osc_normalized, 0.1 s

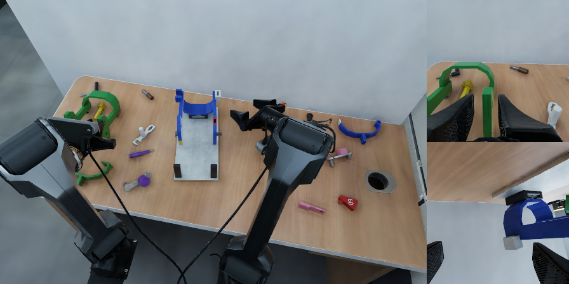R 448 -93 84, 54 76 -35, -75 63 22, 90. L 295 302 102, 95 4 -31, 4 -100 0, 26. Camera -178 -117 807, 56 11 -82, 20 -98 1

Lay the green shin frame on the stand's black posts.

[0.000, 0.000, 0.000, 0.000, 0.000, 0.000, -1.00, 0.002, -0.002, -0.003, 0.000, 0.000, 0.000, 0.42]
